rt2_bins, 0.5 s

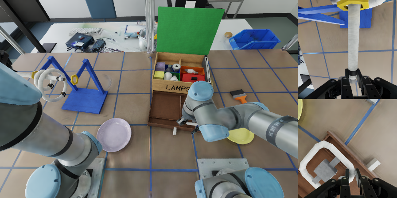R 295 -184 91, 8 -5 -100, -59 80 -9, 18. L 457 686 298, 36 12 -92, -93 13 -34, 19. Camera 1 -5 750, 55 3 -83, 1 -100 -2

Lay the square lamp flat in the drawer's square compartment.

0 132 128 126 128 128 128 255 128 128 128 128 128 128 255
